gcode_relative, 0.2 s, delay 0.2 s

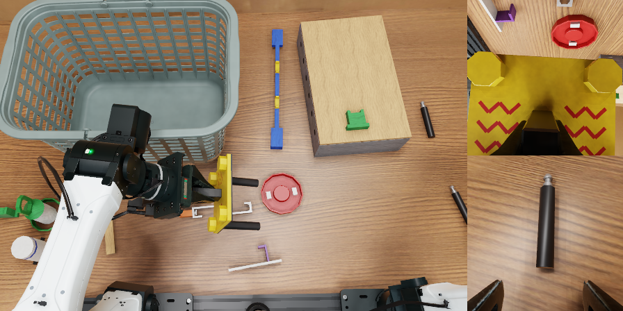R 141 -465 38, 62 25 -75, 31 -95 -6, 54. L 196 104 211, -3 -70 -71, 100 1 -5, 17. Camera 21 35 895, 34 3 -94, -2 -100 -4

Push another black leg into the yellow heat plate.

T1 G91 G1 X-1.1 Y-0.4 Z0.2 A0.0 B-0.2 C-0.2 S54.9
T2 G91 G1 X0.0 Y0.0 Z0.0 A0.0 B0.0 C0.0 S0.0
